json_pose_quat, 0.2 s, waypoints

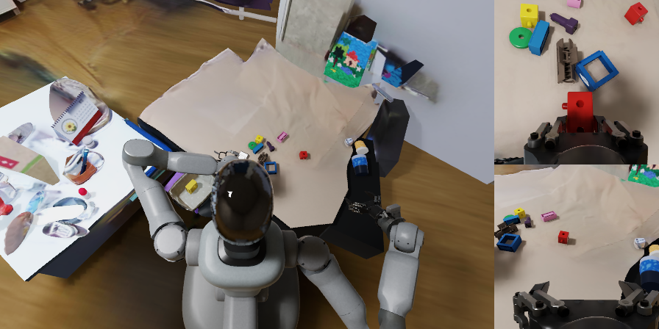R 299 -472 205, 75 28 -60, 35 -94 1, 97. L 438 -28 61, 35 -32 -88, -48 -87 12, 35. Camera -181 -7 1301, 48 1 -88, 6 -100 2
{"right": {"position": [0.299, -0.472, 0.205], "rotation": [0.076, -0.880, -0.160, -0.441], "gripper": 0.097}, "left": {"position": [0.438, -0.028, 0.061], "rotation": [0.117, 0.944, -0.226, 0.213], "gripper": 0.035}}

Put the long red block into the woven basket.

{"left": {"position": [0.423, 0.033, 0.053], "rotation": [0.117, 0.943, -0.228, 0.212], "gripper": 0.000}}
